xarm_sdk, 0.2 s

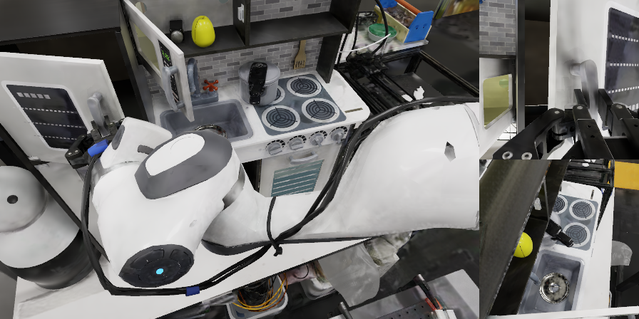R 518 591 774, 95 23 -23, -24 97 -2, 18. Camera 66 474 1151, 61 -19 -77, -30 -95 0
arm.set_servo_cartesian([518.1, 591.3, 773.7, -174.4, 76.6, -160.8])
arm.set_gripper_position(178)

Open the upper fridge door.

arm.set_servo_cartesian([491.6, 605.8, 773.5, -179.6, 77.8, -161.8])
arm.set_gripper_position(0)
